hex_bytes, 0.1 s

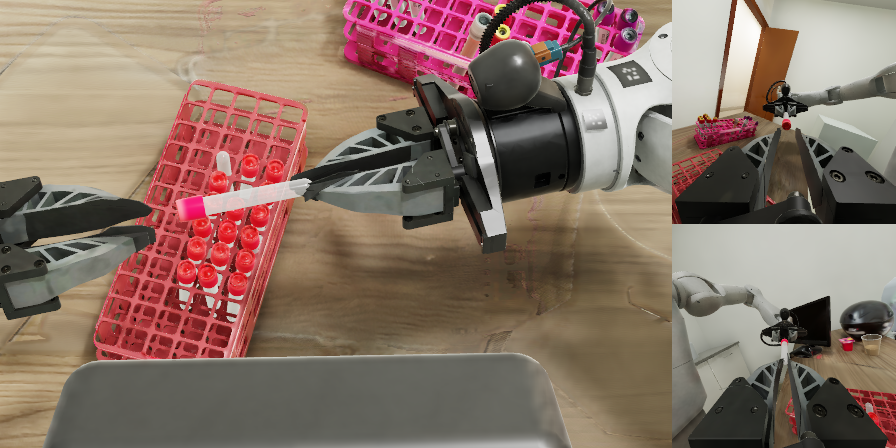R -7 600 322, -97 0 -24, -23 29 93, 10. L -115 600 297, 97 0 24, 23 -29 -93, 25. Camera 842, 1 90 44, 100 -1 0

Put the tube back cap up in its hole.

800800800800800800FFF8007FD856800800800AF8
